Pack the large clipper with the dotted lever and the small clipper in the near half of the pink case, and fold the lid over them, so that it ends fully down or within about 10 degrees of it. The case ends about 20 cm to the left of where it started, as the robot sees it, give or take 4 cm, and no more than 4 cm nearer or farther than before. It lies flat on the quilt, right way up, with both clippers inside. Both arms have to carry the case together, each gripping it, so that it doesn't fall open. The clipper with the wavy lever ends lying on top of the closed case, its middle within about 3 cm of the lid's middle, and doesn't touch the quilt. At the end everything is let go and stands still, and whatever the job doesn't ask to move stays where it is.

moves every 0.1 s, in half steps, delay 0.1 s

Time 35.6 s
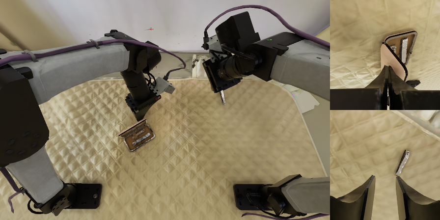C566 R550617329495589544596492528030 L475626294517594471553466422000

R556578479450554510500 L505510473546492519500
R528578467455536508500 L509516466552492520500
R507560456463518506500 L506528467549496519500
R499540454470510505500 L503536472545498514500
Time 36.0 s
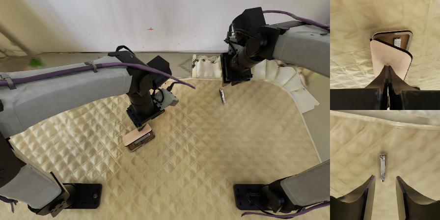C566 R558625332500594535600498506030 L475629284505599487554486417000

R498528456475506505500 L501540489530498507500
R501526455476504503500 L503542499521500499500
R501526455474504502500 L502532505513500497500
R502526454474504502500 L496534503510500498500
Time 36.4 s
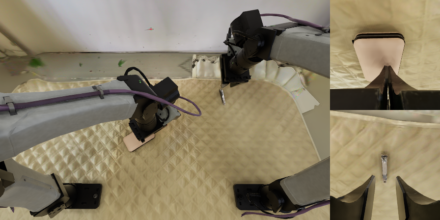C566 R557626332499594535600499505030 L475633281501600494554494416000

R501524458477502501500 L495532502509500500500
R503520463479502501500 L495530502508500502500
R505512473485502499500 L495530502506500501500
R505506482491500500500 L495530502505502503500
